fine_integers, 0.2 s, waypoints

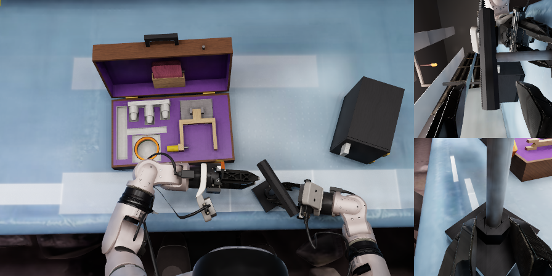R 217 -122 24, 23 93 -30, 97 -24 1, 28. L 234 -61 109, -3 -100 -2, 1 2 -100, 49. Camera 98 33 940, 27 0 -96, 0 -100 0
21689,-12167,2415,-16297,-12817,-12042,2792,23417,-6147,10853,-436,-22319,21839,4917

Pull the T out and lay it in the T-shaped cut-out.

21709,-12161,2432,-16291,-12824,-12047,0,23472,-6330,10916,-435,-22284,21895,4934
